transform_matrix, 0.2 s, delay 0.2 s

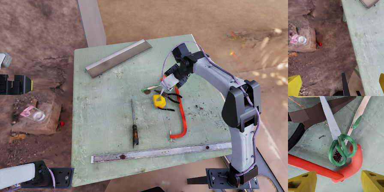R 462 -164 80, 24 24 -94, 66 67 34, 52. L 278 441 313, 48 1 -88, -1 -100 -1, 94. Camera -26 -18 782, 49 0 -87, 0 -100 0
right matrix: -0.711 0.660 0.240 0.462 0.703 0.671 0.237 -0.164 -0.005 0.337 -0.941 0.080; gripper: 0.052
left matrix: 0.877 -0.008 0.481 0.278 -0.014 -1.000 0.009 0.441 0.480 -0.014 -0.877 0.313; gripper: 0.094

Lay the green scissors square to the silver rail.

right matrix: -0.725 0.624 0.290 0.471 0.656 0.754 0.018 -0.153 -0.208 0.203 -0.957 0.073; gripper: 0.070
left matrix: 0.876 -0.008 0.481 0.278 -0.014 -1.000 0.009 0.441 0.481 -0.014 -0.876 0.313
